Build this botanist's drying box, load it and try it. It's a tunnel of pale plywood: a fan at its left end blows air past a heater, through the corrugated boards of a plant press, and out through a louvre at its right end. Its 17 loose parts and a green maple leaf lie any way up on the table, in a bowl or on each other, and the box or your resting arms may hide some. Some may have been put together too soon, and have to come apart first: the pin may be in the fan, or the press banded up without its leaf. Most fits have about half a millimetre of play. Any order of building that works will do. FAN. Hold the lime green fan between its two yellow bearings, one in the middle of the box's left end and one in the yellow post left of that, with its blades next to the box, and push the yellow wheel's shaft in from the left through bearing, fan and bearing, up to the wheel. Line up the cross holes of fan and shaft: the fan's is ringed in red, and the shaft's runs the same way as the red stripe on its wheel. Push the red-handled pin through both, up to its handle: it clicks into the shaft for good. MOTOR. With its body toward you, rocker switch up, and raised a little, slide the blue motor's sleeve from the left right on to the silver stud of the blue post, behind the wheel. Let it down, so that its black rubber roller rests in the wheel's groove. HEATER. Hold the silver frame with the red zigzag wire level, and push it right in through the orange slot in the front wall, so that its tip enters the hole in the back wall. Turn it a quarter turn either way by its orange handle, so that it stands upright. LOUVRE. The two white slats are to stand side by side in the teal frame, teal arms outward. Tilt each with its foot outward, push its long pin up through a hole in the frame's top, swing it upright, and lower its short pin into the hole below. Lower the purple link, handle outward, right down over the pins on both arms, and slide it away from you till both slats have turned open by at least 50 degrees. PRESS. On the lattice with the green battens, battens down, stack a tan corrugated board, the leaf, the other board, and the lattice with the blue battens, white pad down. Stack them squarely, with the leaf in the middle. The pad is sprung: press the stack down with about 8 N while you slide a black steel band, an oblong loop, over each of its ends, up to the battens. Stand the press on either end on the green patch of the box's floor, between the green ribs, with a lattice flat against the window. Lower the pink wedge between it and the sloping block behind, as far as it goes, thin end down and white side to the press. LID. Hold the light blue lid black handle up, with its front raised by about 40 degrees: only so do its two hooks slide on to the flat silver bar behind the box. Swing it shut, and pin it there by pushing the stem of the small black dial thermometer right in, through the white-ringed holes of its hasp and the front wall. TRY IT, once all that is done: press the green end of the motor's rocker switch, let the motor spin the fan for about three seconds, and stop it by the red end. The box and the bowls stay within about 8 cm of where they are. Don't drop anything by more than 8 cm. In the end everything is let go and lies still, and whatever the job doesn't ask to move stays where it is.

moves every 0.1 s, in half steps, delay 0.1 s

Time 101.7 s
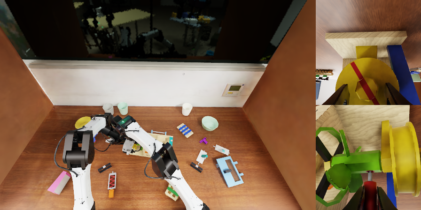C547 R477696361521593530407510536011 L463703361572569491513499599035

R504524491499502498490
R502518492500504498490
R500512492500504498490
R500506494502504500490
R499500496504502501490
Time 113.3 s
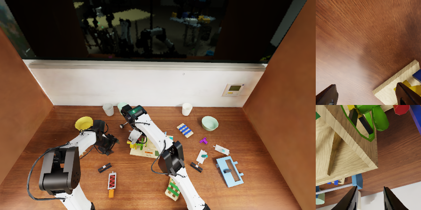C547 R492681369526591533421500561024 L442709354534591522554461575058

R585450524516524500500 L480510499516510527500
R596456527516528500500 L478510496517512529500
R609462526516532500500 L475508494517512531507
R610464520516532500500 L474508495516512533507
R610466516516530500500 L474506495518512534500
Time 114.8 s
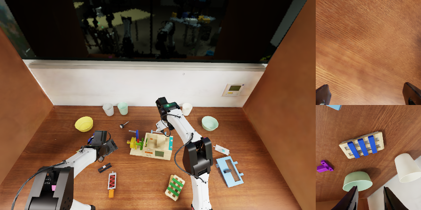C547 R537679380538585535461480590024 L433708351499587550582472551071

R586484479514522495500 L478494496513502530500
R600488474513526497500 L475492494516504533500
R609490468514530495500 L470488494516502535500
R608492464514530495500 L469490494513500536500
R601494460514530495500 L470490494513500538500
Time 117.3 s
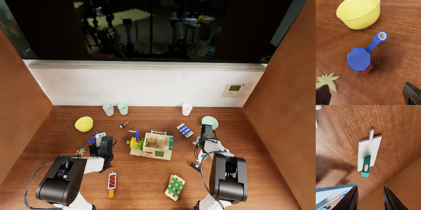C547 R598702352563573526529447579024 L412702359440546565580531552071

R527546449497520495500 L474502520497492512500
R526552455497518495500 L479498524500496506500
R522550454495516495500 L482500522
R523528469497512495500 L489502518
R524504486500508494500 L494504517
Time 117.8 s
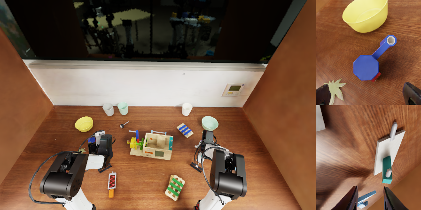C547 R601711348566572522537444574024 L408702361436544563576537553071

R526492496502504492500 L494504515
R525490498502504492500 L494504515
R522488502501502494500 L494504515
R520488501500502494500 L496504509
R521484505501500494500 L497502505
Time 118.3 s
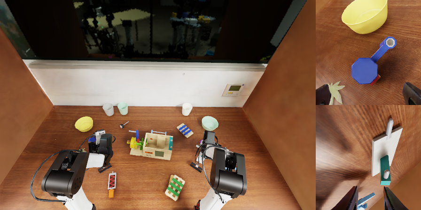C547 R604711349567571523538441571024 L408703362435544563576537553071

R520484509501500494500
R519486507500500494500
R515488504
R513490497
R512492495
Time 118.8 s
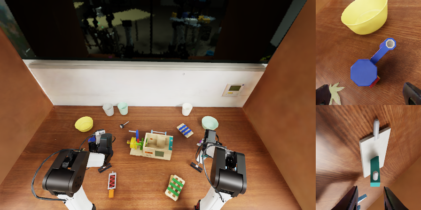C547 R605709351568569525537439570024 L408703363435543563576537553071

R512492495
R512492495
R512492495
R510492494
R507492496
R505492497
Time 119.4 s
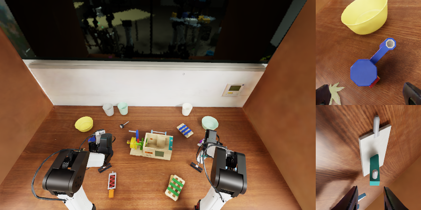C547 R606709351568569524536440571024 L408703363435543563576537553071

R502494499
R502494499
R502496500
R500496500
hold
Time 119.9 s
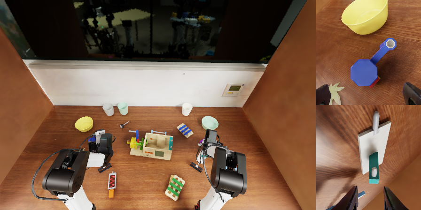C547 R607709351569568524536439571024 L408703363435543562576537554071

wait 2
R503500503
R509502504
R513506505502502499500
R509506504
R507514504
R510520502
R508522500
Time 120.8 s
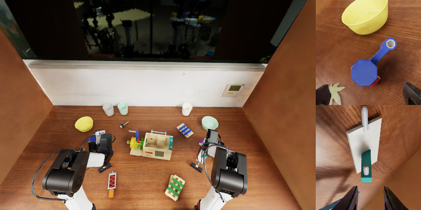C547 R609708352570567525536436568024 L408703363435543562576537554071

R504522499493500502500
R500520500493498502500
R500518502495498503500
R498518500495500503500
R498518500
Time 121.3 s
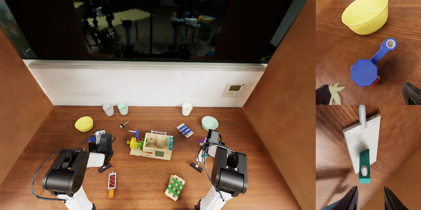C547 R610708352571566525536437569024 L408703363435543562576537554071

R498516500
R498510500
R498504500
hold
hold
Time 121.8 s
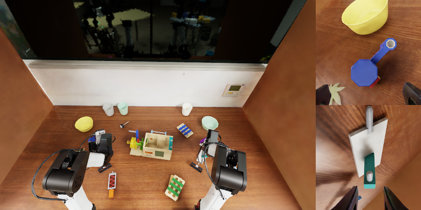C547 R610710352570567523536438570024 L408703363435543562576537554071

R503506503 L491504510
R509510506 L481510518
R513514507 L475514525
R513512507 L479518524498502501500
R511508507 L486518523
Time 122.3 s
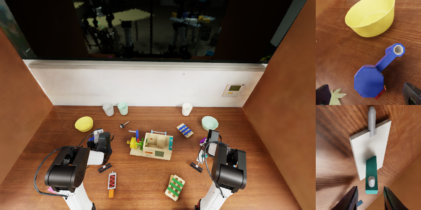C547 R611712352570568522537439570024 L404704365433542561574537556071

R509506506 L491516518496506499500
R509506506 L492512515496506499500
R509508506 L494510515498506500500
R509510506 L496510515498506500500
R509510506 L497512514496506499500
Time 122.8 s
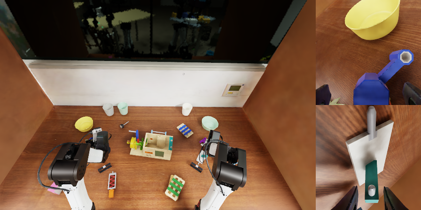C547 R613714353570568522537439569024 L400706368432541560573538557071

R509508504 L501510511496506499500
R509506504 L504506507499506498500
R505504503 L509504506499506498500
R503502505 L507504506499506498500
R501500504 L507504506
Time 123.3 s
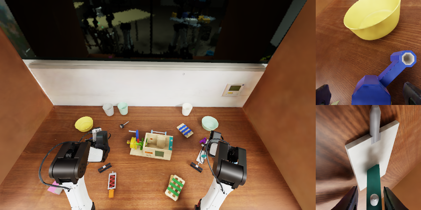C547 R615716353570568522537439570024 L399707369431542560573539556071

R501498504 L507504506
R501498504 L505502503
R501498504 L503502503
hold
hold
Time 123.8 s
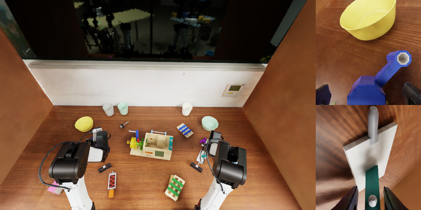C547 R615715353570568523537438570024 L400707369433543561575538554071

R500500500498498500482 L500500500500500500460
R500500500498500500482 L500500500500500500460
R500502500500500500493 L500500498500498500460
R500502498500500500495 L500500498500500500466
R500502498500500500495 L500500500500500500467
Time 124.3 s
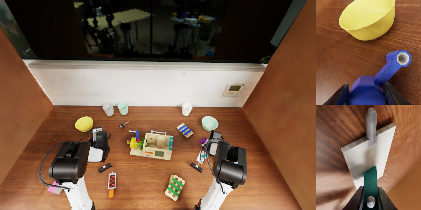C547 R615715354570568523536438570012 L400708369434543561575538554034

R500502498500500500495 L500500498500500500467
hold
hold
hold
hold
hold
R499502498
R499502498
R499502498
R499502498
R499502498
hold
R499502498
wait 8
R500472502502500499490 L500474502504498499490
R501442504505500497490 L501446504509498498490
R498420508506498500490 L503432505506498491490
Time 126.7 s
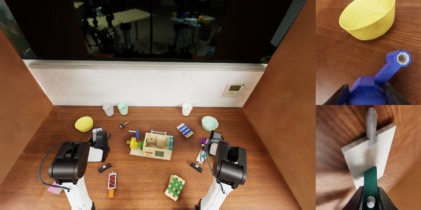C547 R615715352569569522537440571012 L400707368434544560575539553034

R497400518512496501490 L504424509510498486490
R484394537520492509490 L512426519513496474490
R471396550525486517490 L515428529515496465490
R448414557527480525490 L519438532515494456490
R432428557526474534490 L523444533516492453490
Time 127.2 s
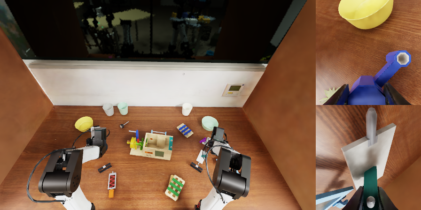C547 R611704352562575525538444573012 L402703365441560554580533550034

R416442553524472541490 L526448534515492450490
R407446550523470545490 L528448534515492448490
R400448545523470547490 L528456534511492447490
R395450539521472547490 L528464534510494447490
R394458527517472546490 L529472532507494448490
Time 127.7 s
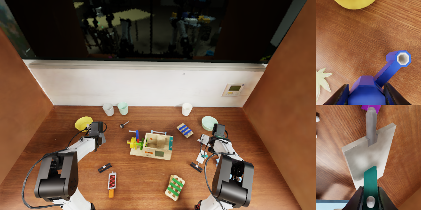C547 R597702354537586534541452578012 L407703364458578546584514553034

R394464518515474547490 L529480530502494451490
R415466517515480537490 L526484529504496462490
R415470511513482538490 L526486529502496461490
R405476498508482541490 L527486523498496458490
R417480495508484535490 L520484526503496466490
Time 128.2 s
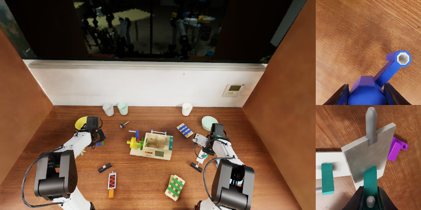C547 R581701354510592538542461582012 L411702365480589541583494556034

R412484490507484539490 L522480528503496464490
R406492480502484542490 L525482525500496461490
R416492483501484537490 L523482524501496465490
R410490481502484540490 L524482527501498463490
R405490478503484544490 L529480524498498458490
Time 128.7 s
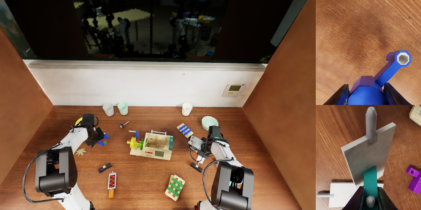C547 R567703350485592536541473587012 L415702365499594535578479559034

R418488481502486540490 L523480524501498465490
R415492484503486544490 L525480525502496461490
R409496485502486550490 L529480522499498456490
R401506483500486556490 L533480523496496450490
R403510485502486558490 L535480523495496445490
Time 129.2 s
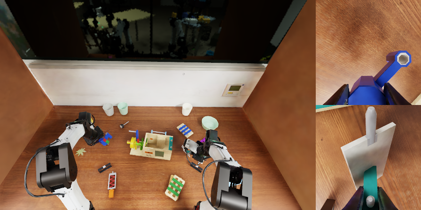C547 R555706345463587533540483590012 L418702365518594529570467563034

R415506486501488552490 L540476523496496443490
R426498489503488546490 L540474523498498444490
R443490496504492534490 L540474523498498444490
R456490495502494523490 L540474523498498444490
R469490494500496516490 L540472523498498442490
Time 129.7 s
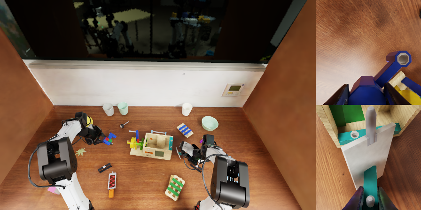C547 R544709343442575531537491592012 L424701365545586522556453569034

R476490498499496512490 L539472524498498442490
R480490499499498510490 L537470524498498442490
R482490499500498508490 L537468524499498440490
R482490499500498508490 L536468522501496440490
R484490500500498508490 L535468523501496440490
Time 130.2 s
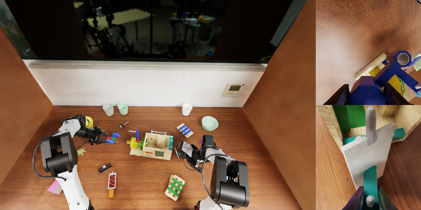C547 R542709343440574530537492593012 L430701365570570516537445575034

R485490500500498508490 L533466523500496442490
R491492502 L530466526502494443490
R496494501 L524466527507494450490
R498496501 L520468526508492454490
L517466523510494468490
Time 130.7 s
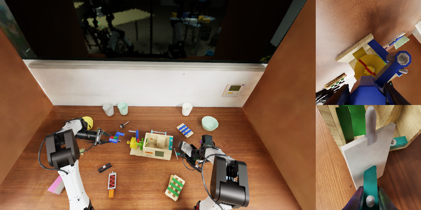C547 R540708343437571530537494593012 L436699365588545512517444581034

L515466520512494476490
L514464518512496485490
L517466513510496486490
L518466511509496488490
L519464507507498487490
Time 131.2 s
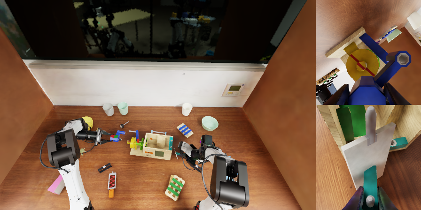C547 R540708343436571530536494593012 L437698365590540515513441580034

R501498502 L519462507507498487490
R501498502 L516460508507498489490
R501498504 L515462508509498490490
R501498504 L515462508509496490490
R501498502 L515462508509498490490
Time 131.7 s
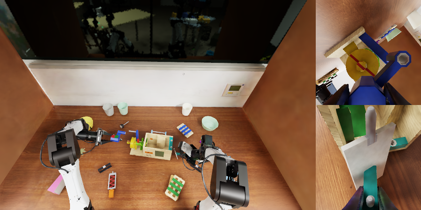C547 R540708343436571530536494593012 L438699365591539515513441580034

R503498503 L512460509509498490490
R501498504 L510464509508498492490
R501498502 L506472510507498496490
L502484507
L500494506
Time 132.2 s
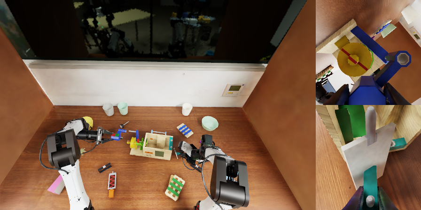C547 R540708343437571530536493593012 L439694366592535517509438578034

hold
L497502503
L497502503
hold
L498504500
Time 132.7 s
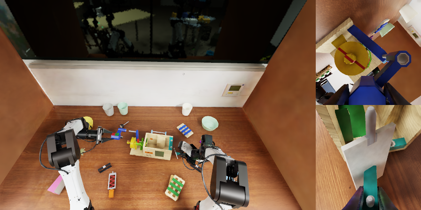C547 R540708343437571530536493593012 L439693366592534517509438578034

L498504500
L500504500
L500504500
L500506498
L500506498
L500506498
L500506498
L500504498
L500504498
L500504498
L505504497
L511502497
L516502494
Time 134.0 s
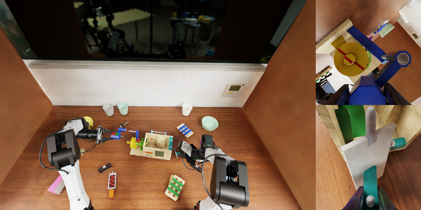C547 R540708343437571530536493593012 L439693367592535517509437577034

L521502489
L517496490
L515488489
L515486491499500498490
L515486491
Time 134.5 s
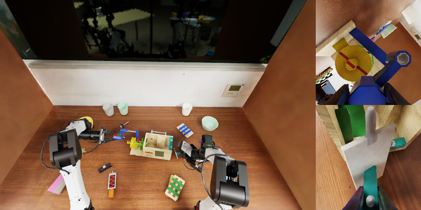C547 R540708343437571530536493593012 L442696366592535516510439578034

L512488493
L512488493
L508486494
L506484493
L506484493
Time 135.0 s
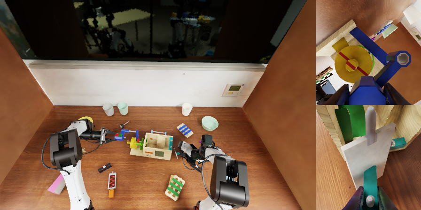C547 R540708343437571530536493593012 L444696366592536516510439579034

L505484495
L505484495
L506484493
L505486495
L505488497
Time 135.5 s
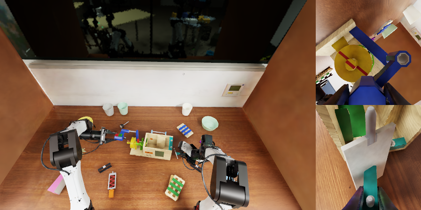C547 R540708343437571530536493593012 L444695366592536516510439579034

L504492499
L504496499
L504496499
L504496499
L504496499
L490502508
L474508514502500500490
L466510518
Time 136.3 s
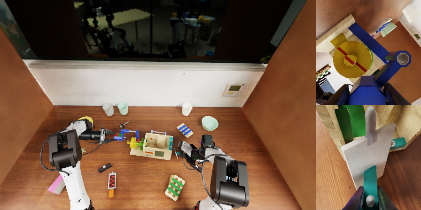C547 R540708343437571530536493593012 L444694365592535516509440579034

L460522519505500505490
L475526510501502504490
L483530504
L489528501
L492528498
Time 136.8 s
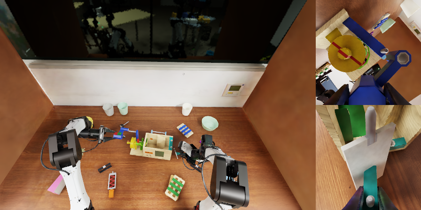C547 R540708343437571530536493593012 L443691366593533515510437577034

L496526499495498503490
L500520498493498502490
L502514500
L504514499495500503490
L506514500495500505490
